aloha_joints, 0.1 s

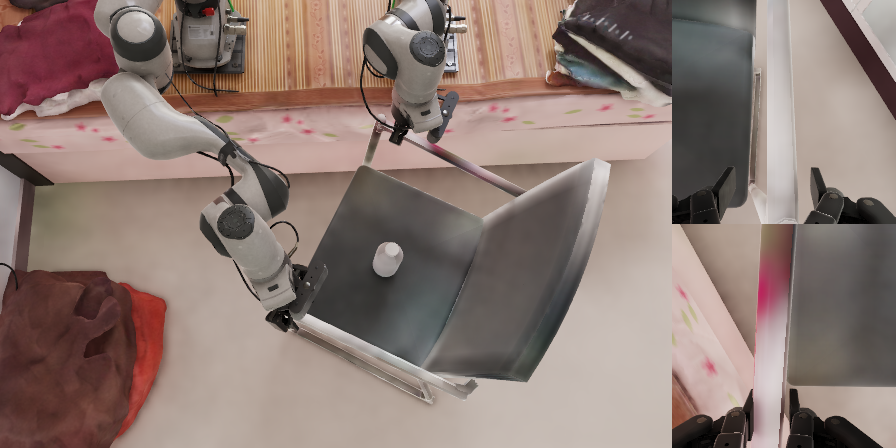R joints -111 -62 -83 -152 -75 112 -25, -396 -219 142, -6 4 -100, -91 42 7, 29. L joints -21 -85 -99 -62 -83 122 -25, -825 11 149, -36 -28 -89, -87 45 21, 67. Camera -980 -72 1459, 26 1 -96, 0 -100 -1
[-0.363, -1.492, -1.723, -1.088, -1.455, 2.137, -0.438, 0.75, -1.933, -1.080, -1.452, -2.648, -1.306, 1.954, -0.440, 0.33]

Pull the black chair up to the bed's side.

[-0.322, -1.492, -1.759, -1.027, -1.410, 2.164, -0.487, 0.30, -1.956, -1.079, -1.449, -2.656, -1.326, 1.955, -0.464, 0.00]
